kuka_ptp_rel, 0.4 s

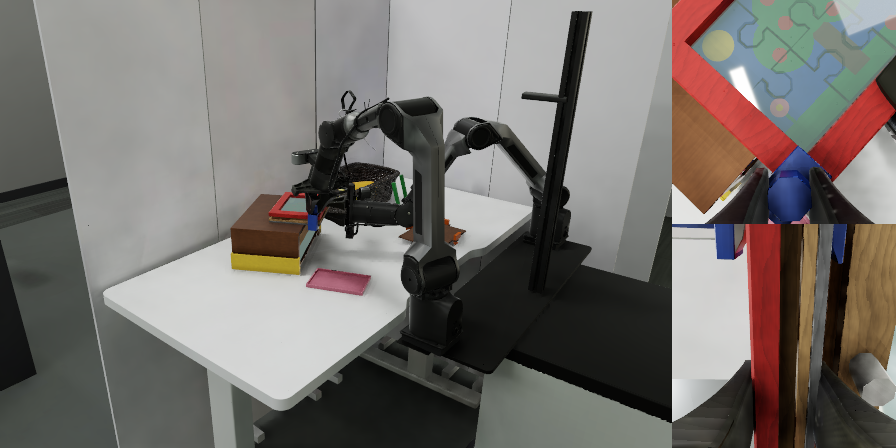R joints 53 137 -75 26 -61 77, 427 107 123, 87 49 0, 0 0 -100, 26. L joints -18 96 -70 4 43 2, 393 180 158, 41 -12 -90, -32 -95 -2, 18. Camera -441 1112 636, 59 -71 -38, -77 -64 1

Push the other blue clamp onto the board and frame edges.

R: PTP_REL {A1 0.00, A2 0.00, A3 0.00, A4 0.00, A5 0.03, A6 0.06}
R: GRIP(0.0)
L: PTP_REL {A1 -0.10, A2 -0.30, A3 0.54, A4 0.36, A5 -0.68, A6 -0.37}
L: GRIP(37.7)
